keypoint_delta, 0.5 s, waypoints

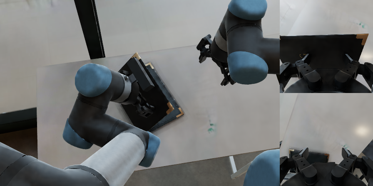R 212 876 439, -7 100 -5, 62 0 -79, 85. L 10 937 386, 42 88 22, 48 0 -88, 85. Camera 1029, 0 92 39, 100 0 0

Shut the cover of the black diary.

R486527516503500504496500498 L528525515478511490478510490
